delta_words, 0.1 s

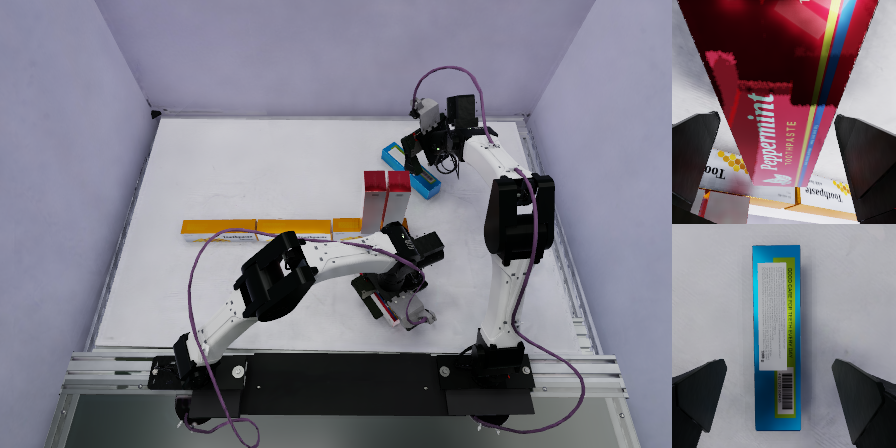R 215 862 696, -45 70 55, 78 0 62, 91. L 94 931 367, 2 100 0, -85 1 -53, 91. Camera 960, -1 87 49, 100 1 0

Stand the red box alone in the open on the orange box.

R close 1 L left 2 down 8 near 3 tipleft 1 open 1
